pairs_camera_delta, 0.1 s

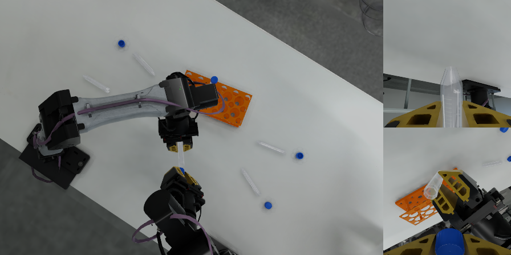R -27 113 739, -7 -55 83, -74 -53 -41, 20. L -31 57 851, 5 69 73, 100 -9 2, 13. Camera 971, 0 -9 -100

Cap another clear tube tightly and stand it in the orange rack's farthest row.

R: position x=+3 y=+3 z=+4 rotation rx=-1.0 ry=+1.5 rz=-0.4 grip=-12 | L: position x=-2 y=+2 z=-30 rotation rx=-5.0 ry=+2.7 rz=-2.8 grip=-13
